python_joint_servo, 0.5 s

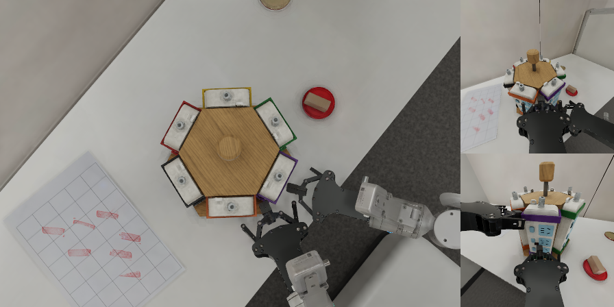R joints 12 14 -30 -80 19 9 -1, 578 -48 103, 88 40 -26, 42 -91 0, 0. L joints -23 13 35 -87 -27 29 8, 598 11 179, 85 -41 -34, -43 -90 0, 0. Camera 650 35 951, 6 -7 -100, -77 -64 0
right.servo_j([0.212, 0.236, -0.517, -1.395, 0.326, 0.154, -0.019])
right.gripper.move(0.000)
left.servo_j([-0.408, 0.227, 0.617, -1.523, -0.465, 0.497, 0.145])
left.gripper.move(0.000)

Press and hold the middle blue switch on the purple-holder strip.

left.servo_j([-0.390, 0.160, 0.634, -1.526, -0.441, 0.510, 0.239])
